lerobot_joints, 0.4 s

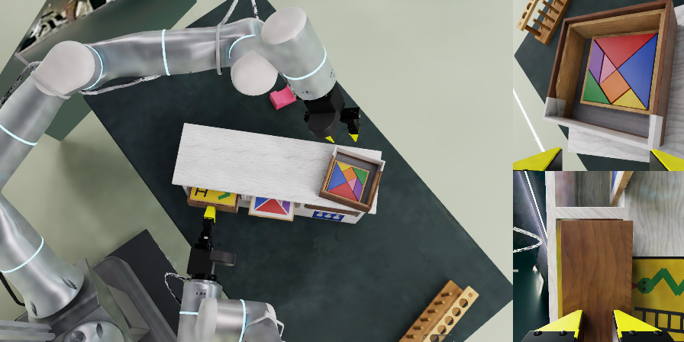R joints 18 -43 -22 131 134 28 -105, 446 11 110, 70 72 -1, 0 0 -100, 16. L joints -3 -67 -26 48 45 24 112, 815 -55 255, 16 -52 -84, -62 61 -50, 50. Camera 362 -313 1533, 17 23 -96, 81 -59 0
{"right_j1.pos": 17.7, "right_j2.pos": -43.2, "right_j3.pos": -21.9, "right_j4.pos": 131.0, "right_j5.pos": 134.3, "right_j6.pos": 28.2, "right_j7.pos": -104.5, "right_grip.pos": 19, "left_j1.pos": -2.9, "left_j2.pos": -67.3, "left_j3.pos": -26.5, "left_j4.pos": 47.5, "left_j5.pos": 44.8, "left_j6.pos": 24.3, "left_j7.pos": 111.6, "left_grip.pos": 59}

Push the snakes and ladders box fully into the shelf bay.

{"right_j1.pos": 19.9, "right_j2.pos": -47.0, "right_j3.pos": -20.7, "right_j4.pos": 125.7, "right_j5.pos": 137.5, "right_j6.pos": 30.0, "right_j7.pos": -103.2, "right_grip.pos": 18, "left_j1.pos": -2.9, "left_j2.pos": -67.3, "left_j3.pos": -26.5, "left_j4.pos": 47.5, "left_j5.pos": 44.8, "left_j6.pos": 24.3, "left_j7.pos": 111.6, "left_grip.pos": 59}
